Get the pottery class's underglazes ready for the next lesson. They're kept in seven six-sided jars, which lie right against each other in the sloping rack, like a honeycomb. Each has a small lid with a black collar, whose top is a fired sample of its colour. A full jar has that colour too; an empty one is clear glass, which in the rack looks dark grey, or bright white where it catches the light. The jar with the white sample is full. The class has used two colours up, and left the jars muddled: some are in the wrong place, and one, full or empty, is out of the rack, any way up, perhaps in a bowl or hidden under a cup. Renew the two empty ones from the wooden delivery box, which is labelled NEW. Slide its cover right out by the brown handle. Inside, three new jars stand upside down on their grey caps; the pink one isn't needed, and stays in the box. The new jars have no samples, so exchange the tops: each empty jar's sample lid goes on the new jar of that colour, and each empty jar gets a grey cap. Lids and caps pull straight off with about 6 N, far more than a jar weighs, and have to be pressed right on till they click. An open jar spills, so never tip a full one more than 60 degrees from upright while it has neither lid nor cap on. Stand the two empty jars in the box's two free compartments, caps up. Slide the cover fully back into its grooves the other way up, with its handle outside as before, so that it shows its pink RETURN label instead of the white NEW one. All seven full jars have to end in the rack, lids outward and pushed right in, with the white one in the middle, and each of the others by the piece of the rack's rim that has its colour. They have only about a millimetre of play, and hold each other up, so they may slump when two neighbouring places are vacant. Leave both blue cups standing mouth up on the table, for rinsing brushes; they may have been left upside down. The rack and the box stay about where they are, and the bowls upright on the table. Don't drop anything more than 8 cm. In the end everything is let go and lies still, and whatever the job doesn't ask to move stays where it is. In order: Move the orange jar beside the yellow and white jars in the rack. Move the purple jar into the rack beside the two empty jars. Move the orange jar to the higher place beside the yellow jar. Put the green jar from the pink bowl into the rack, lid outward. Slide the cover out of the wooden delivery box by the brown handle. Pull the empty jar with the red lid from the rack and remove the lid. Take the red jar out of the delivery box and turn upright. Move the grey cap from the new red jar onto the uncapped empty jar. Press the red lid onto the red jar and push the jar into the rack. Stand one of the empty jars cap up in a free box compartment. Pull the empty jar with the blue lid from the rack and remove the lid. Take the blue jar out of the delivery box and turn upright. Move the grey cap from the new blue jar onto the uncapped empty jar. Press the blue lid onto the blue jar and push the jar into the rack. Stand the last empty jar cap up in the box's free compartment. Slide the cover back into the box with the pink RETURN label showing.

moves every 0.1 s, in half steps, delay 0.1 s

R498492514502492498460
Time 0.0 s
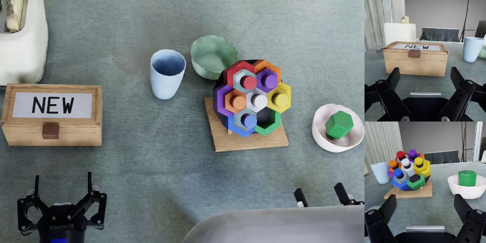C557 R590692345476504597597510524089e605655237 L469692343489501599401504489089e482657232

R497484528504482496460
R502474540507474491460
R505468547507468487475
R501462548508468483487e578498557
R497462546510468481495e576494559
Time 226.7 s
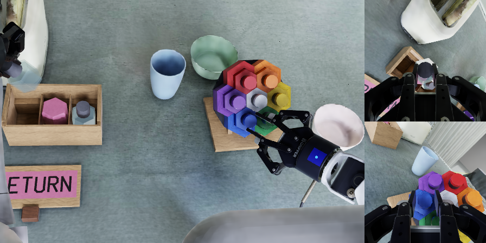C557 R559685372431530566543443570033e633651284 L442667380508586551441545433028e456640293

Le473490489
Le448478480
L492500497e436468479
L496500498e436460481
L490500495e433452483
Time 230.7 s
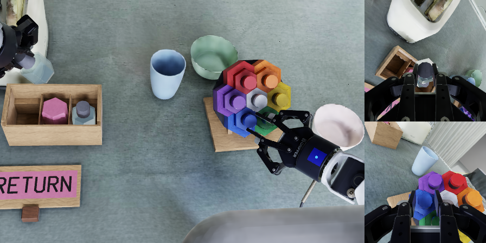C557 R559685372431530566543443570033e633651284 L446665382511584553435547439028e428591296

L478512482494486497490
L489506491496490496490
L493504493
L494502495
hold
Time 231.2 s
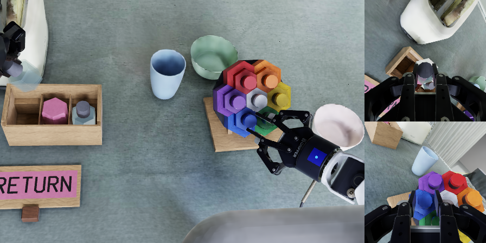C557 R559685372431530566543443570033e633651284 L442667380508585551440545434028e427590295

hold
hold
hold
L500502498497494506490
L500504496495488510490
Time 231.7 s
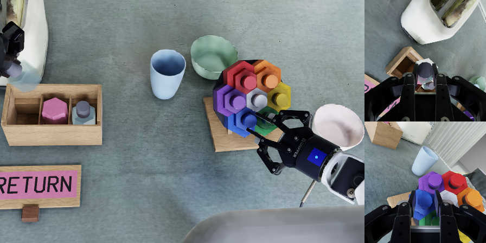C557 R559685372431530566543443570033e633651284 L441667379506586551441545432028e428590295

L510502497491482513490
L510500497488478517490
L514498500488478519490
L512498497488476519490
L512500497488476519490e537490544
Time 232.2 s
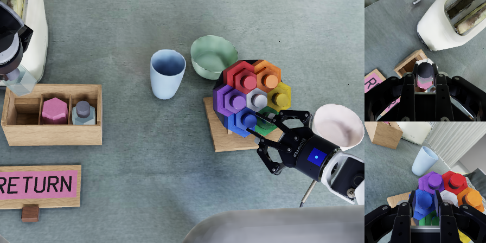C557 R559685372431530566543443570033e633651284 L441668378483589542451529418028e432591301

L510502497488476519490e543486549
L506496503488476521490
L506502501488474521490
L508512499488476521490
L508518497486476521490
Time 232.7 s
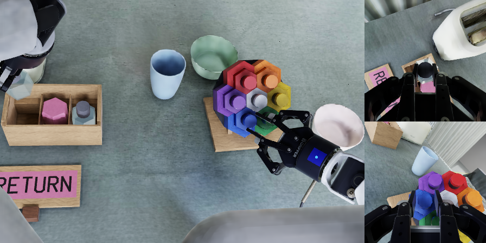C557 R559685372431530566543443570033e633651284 L442669376457588522471510405028e444591312

L506520501490480517490
L506520503493488511490
L504522498493490507490e546504525
L502516500495494506490e538496520
L502508504
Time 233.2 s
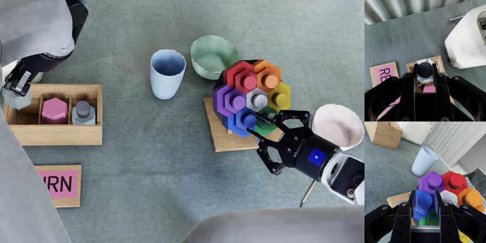C557 R559685372431530566543443570033e633651284 L442674375447584510483501401028e455593320

L502508502
L504512500
L504514500e521494510
L502516500e525492513
L499502506
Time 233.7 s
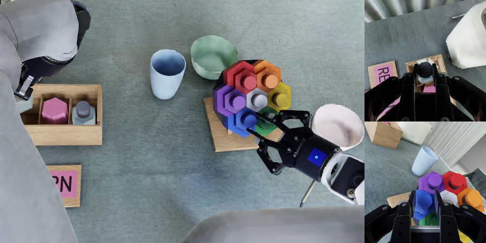C557 R559685372431530566543443570033e633651284 L442677375447584510484501401028e459593321

hold
hold
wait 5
L502506500500500502490
L502510500502500504490
L502514498501500506490
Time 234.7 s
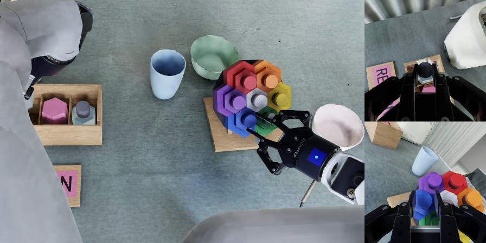C557 R559685372431530566543443570033e633651284 L443677376446583510483501401028e461592322

L502514498e521502508
L504514498502500504490e523500509
L502506504501502506490
L502510502
L500514498
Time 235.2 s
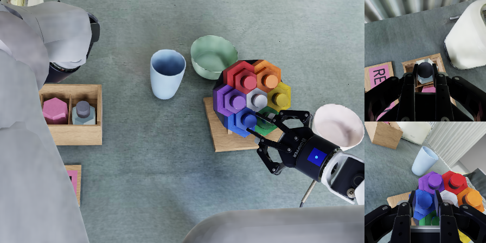C557 R559685372431530566543443570033e633651284 L443680376443581511483502401028e465593324

L500514496
L500510498e513500505
L500510500e517500506
L498508504
L500510502
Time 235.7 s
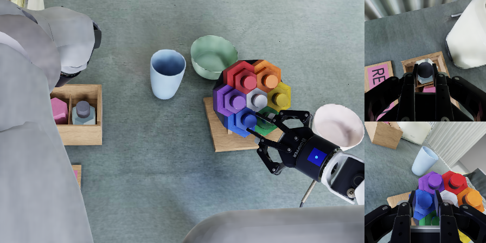C557 R559685372431530566543443570033e633651284 L443683376442581511483501401028e468595324

L500510498
L500510498
L500512500
L500514500
L500510498e516502504
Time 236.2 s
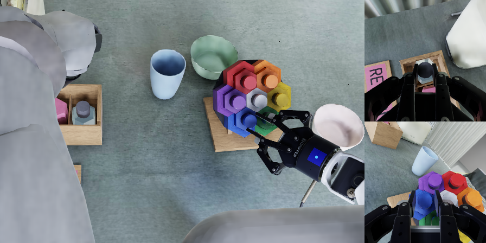C557 R559685372431530566543443570033e633651284 L443685376442581511483502401028e469597325

L498510498e518502504
L498508502
L500512502
L500512498
L500510498
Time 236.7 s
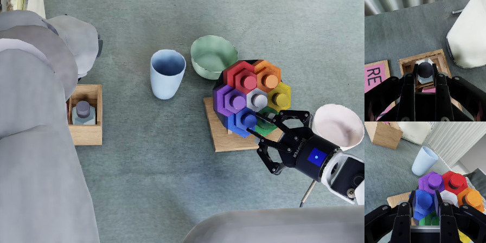C557 R559685372431530566543443570033e633651284 L443687376442581511483502401028e471598325

L500512498
L500514498
L500510498
L498510498
L498512498
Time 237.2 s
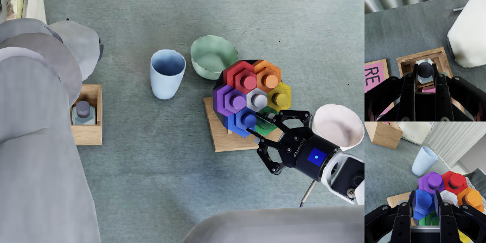C557 R559685372431530566543443570033e633651284 L443690376442581511483502401028e472601325

L498514496
L500510498
L500510498
L500512498
L500516498
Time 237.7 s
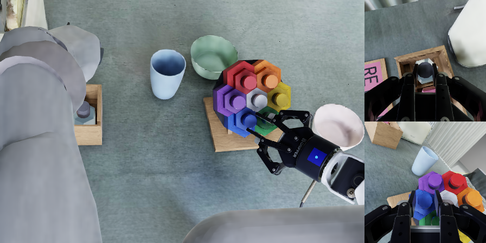C557 R559685372431530566543443570033e633651284 L443692377442581511483502401028e474604324

L500512498
L498510496
L498512498
L498514498
L500512496
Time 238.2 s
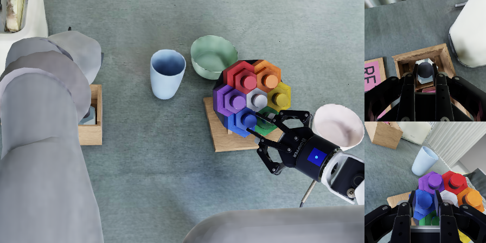C557 R559685372431530566543443570033e633651284 L443695377442581511483502401028e475607324

L500510498
L500512498
L500514496
L500510496
L500506498
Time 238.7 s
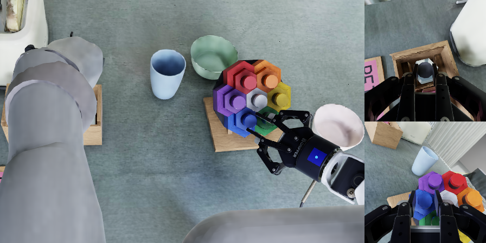C557 R559685372431530566543443570033e633651284 L443697376442581511483502401028e476610323

L500506498
L500500500
hold
hold
hold
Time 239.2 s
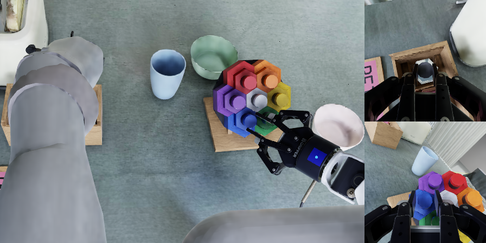C557 R559685372431530566543443570033e633651284 L443697377442581511483502401028e477611323

hold
L498500500500500500514
L498500500500500500509
L500500500500500500507
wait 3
L500478500
L500454500
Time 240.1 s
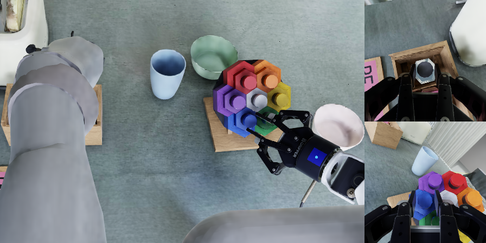C557 R559685372431530566543443570033e633651284 L443696376442581511483501401036e476609323

L497430506
L497424506
L490432497502514500500
L481444486502528500500
L465460466502534500500
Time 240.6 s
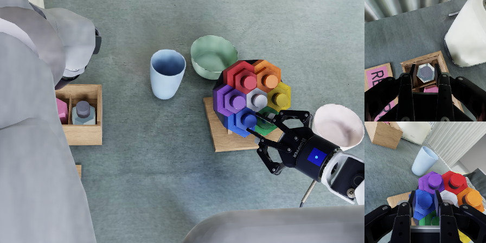C557 R559685372431530566543443570033e633651284 L443682375443581515476501403036e467591324

L459470455502534500500
L458484443500534500500
L460490439500534500500
L476496459498518500500e442488464
L482502460500518500500e440498459
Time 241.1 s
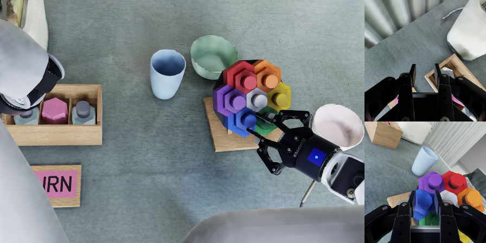C557 R559685372431530566543443570033e633651284 L433677363450580532446500416036e449576315

L483508448502530498500
L484516426498532500500
L493514431498532500500
L509520433500534500500e442518443
L517524433500534500500e442528441
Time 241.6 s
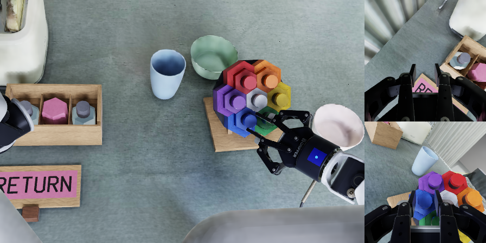C557 R559685372431530566543443570033e633651284 L432679350460580546425501434036e438575306

L529532433498530498500
L537532440498530500500
L529522459498522500500e479528474
L532524461498520500500e477534471
L541530458500524500500
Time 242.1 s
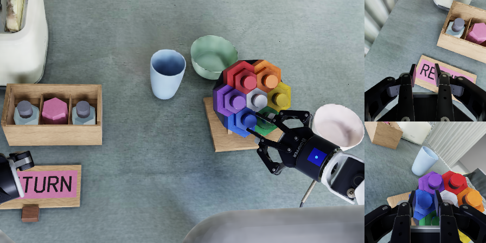C557 R559685372431530566543443570033e633651284 L440685337475579556409501458036e430583298

L539530460498520500500
L540534464498522500500
L543536470498526500500e497542494
L540536468496522500500e493542487
L525534475498516500500
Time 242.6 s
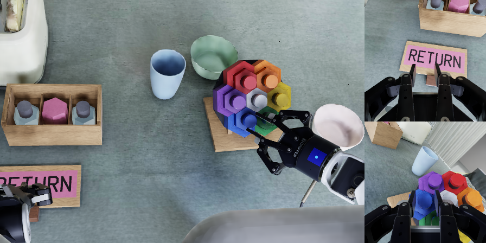C557 R559685372431530566543443570033e633651284 L449692330486579559403500477036e429590297

L518532482500516500500
L513528489500514500500
L511522491498512500500e497520492
L509516493500510500500e493518487
L501514494
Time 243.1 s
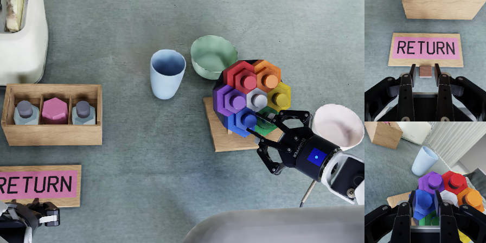C557 R559685372431530566543443570033e633651284 L454699327494580560401500490036e429596296

L498514498
L500514502
L502514500
L504512500500502500500
L502510500e495510489
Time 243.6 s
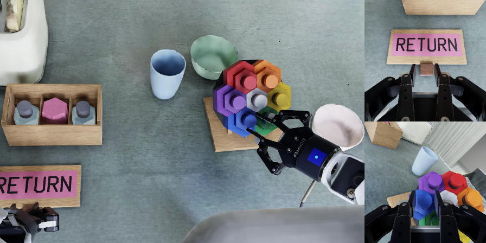C557 R559685372431530566543443570033e633651284 L454702326494579560400500490036e429599296

L502506500e493506489
L496502498
hold
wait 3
L500510500
L502520500
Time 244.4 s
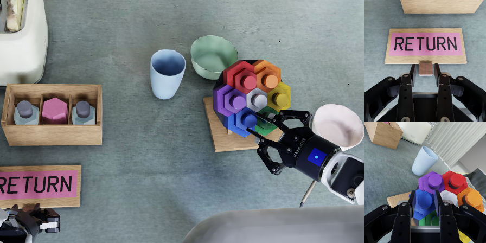C557 R559685372431530566543443570033e633651284 L454703326494579560400500491036e429601295

L504522500
L506516501498500498500
L504512500
L504512500
L504514498
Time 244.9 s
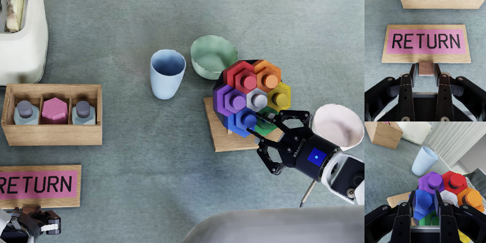C557 R559685372431530566543443570033e633651284 L454707326494580560400500490036e430603295

L504514498
L504512500
L504506500500502498465
L504502500500502498465
L500500500500500500472
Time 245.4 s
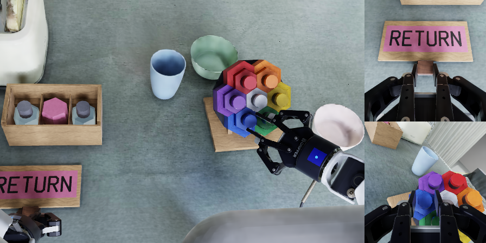C557 R559685372431530566543443570033e633651284 L454709326495580560400500491030e431605296

L500500500500500500472
L500500500500500500472
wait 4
L502482500
L502464500
L508446505504500500490
L517438508506502501490
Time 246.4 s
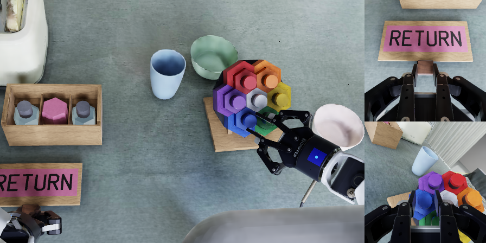C557 R559685372431530566543443570033e633651284 L455704326495580560400500491030e430602296

L532436520508504501490
L543436531510504501490
L532458536508502499490
L515482530
L504494523
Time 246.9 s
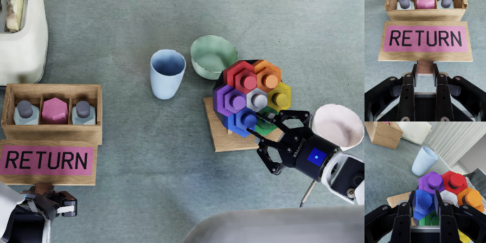C557 R559685372431530566543443570033e633651284 L461692331496576564400500493030e429596296

L504494519
L505494513
L503496512
L501498512
L500500514
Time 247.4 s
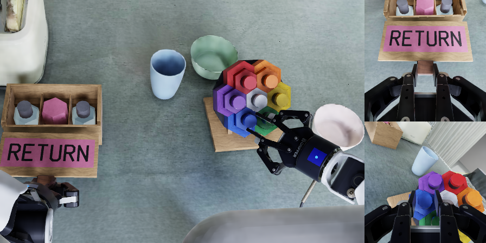C557 R559685372431530566543443570033e633651284 L462691335496576564400500493030e430594298

L500500514e510494515
L501498510e510494515
L501496508
L502498504
hold
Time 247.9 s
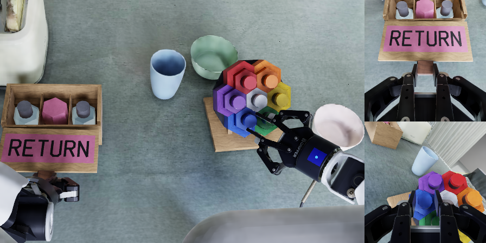C557 R559685372431530566543443570033e633651284 L462691337496576565400500493030e431593300

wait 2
L502500504502500500490
L503500510
L503502510
L501500510
L499500510
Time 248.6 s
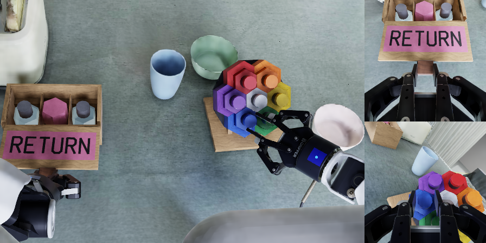C557 R559685372431530566543443570033e633651284 L462691339496576565400500493030e432593300

L497500510
L495500506
L496498504
L498500504
L499500506502498500490
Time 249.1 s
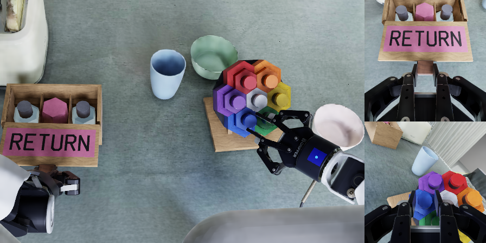C557 R559685372431530566543443570033e633651284 L461691340496576565400500494030e432593301

L501500506502496500490
L503502506
L501502510
L501502512
L501500512
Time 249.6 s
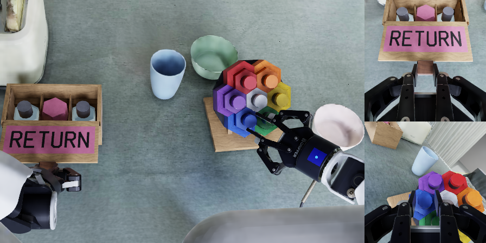C557 R559685372431530566543443570033e633651284 L461691342495575566400500492030e433594301

L503500512500498500490
L500500514
L500500514
L501500508
L502500504
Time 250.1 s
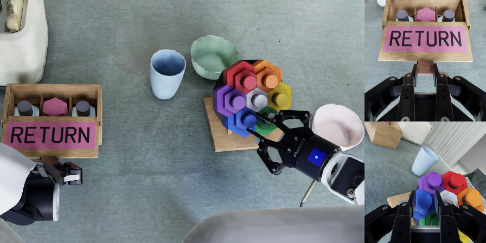C557 R559685372431530566543443570033e633651284 L462692345494575565400500491030e434594303

hold
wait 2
L502500504500500500507
L501500510
L499500512
L499498510
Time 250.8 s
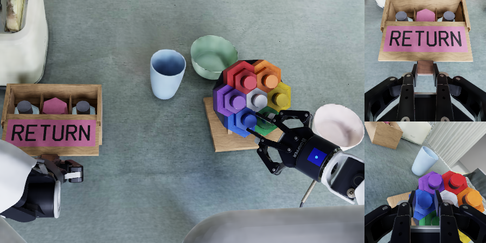C557 R559685372431530566543443570033e633651284 L461692346494575565400500491030e434594303

L499498510
L501498512
L500498514
L501498510
L499500510
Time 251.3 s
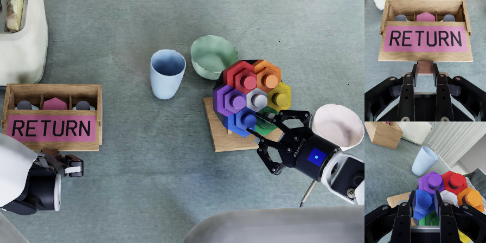C557 R559685372431530566543443570033e633651284 L461692348494575565400500491030e435593304

L499500512
L500498514
L501498510
L501498510
L501498512
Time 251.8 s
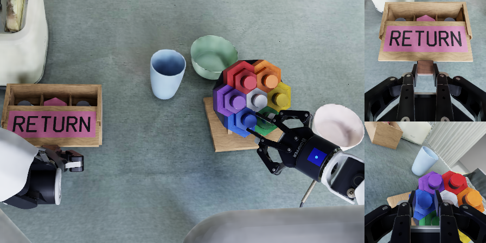C557 R559685372431530566543443570033e633651284 L461692351494575565400500491030e436593305

L500498514
L501498510
L501498510
L501498512
L500498514
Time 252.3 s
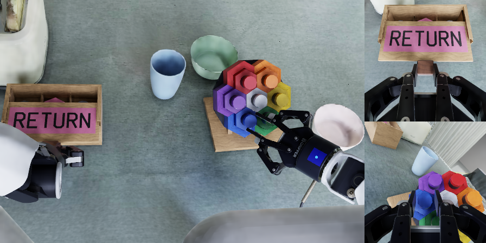C557 R559685372431530566543443570033e633651284 L461692353494575565400500491030e436593305

L501498510
L501498510
L501500512
L500498514
L499498510
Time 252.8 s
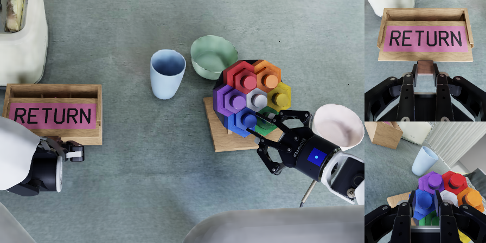C557 R559685372431530566543443570033e633651284 L461692356494575565400500491030e437593306

L501498510500500498500
L501498512
L500498514
L499498510
L499498510
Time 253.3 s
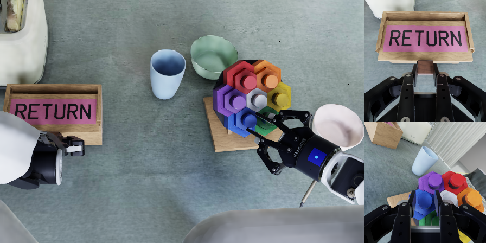C557 R559685372431530566543443570033e633651284 L461692358494576565400501490030e438592307

L499500512
L500500514
L501498510
L501498510
L499498512
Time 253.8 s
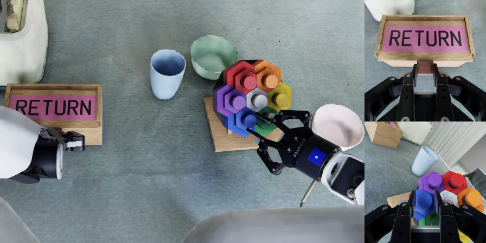C557 R559685372431530566543443570033e633651284 L460692360494576565400501490030e439592308

L498498514
L499500510
L502500504
L500500500
hold
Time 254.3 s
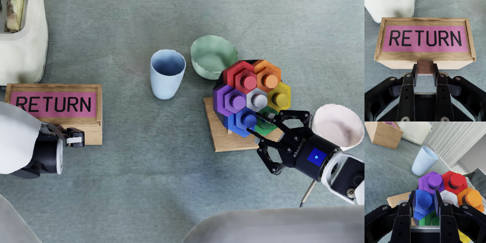C557 R559685372431530566543443570033e633651284 L460692362494576565400501490030e439592308

hold
L500498498
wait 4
R502500480 L498500500500500500514
R502500460 L498500500500500500512
R506504442 L500476500500500500508
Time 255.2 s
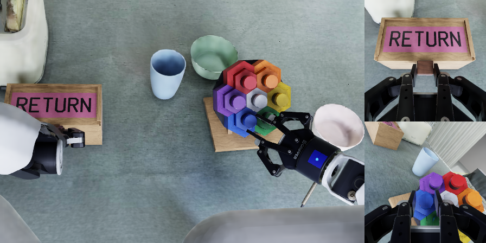C557 R559685369431530566543443570033e634650281 L460691362494575566400501491041e438590308

R507502432 L500452500
R506504442 L496432502
R505504458 L494426501
R502502478 L496452504
R501502490 L474484501
